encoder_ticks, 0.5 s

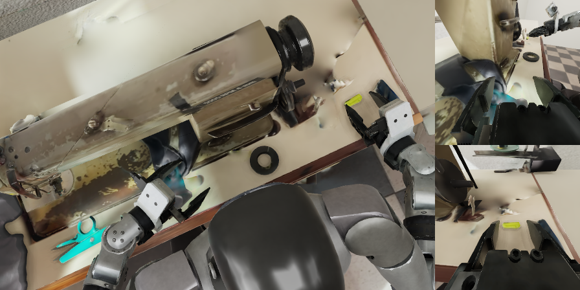R joints 39 -23 -30 -21 33 9 33, 171 -293 26, 91 12 -39, 12 -99 -1, 48. L joints 19 61 -21 -29 -31 -9 -31, 155 54 29, 35 -89 -29, -93 -37 4, 67. Camera 30 52 912, 18 -7 -98, -36 -93 0
2489,1787,1704,1810,2420,2154,2428,48,2260,2738,1812,1713,1701,1949,1699,67

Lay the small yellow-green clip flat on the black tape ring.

2488,1787,1705,1809,2420,2153,2428,49,2282,2742,1857,1753,1674,1881,1673,67
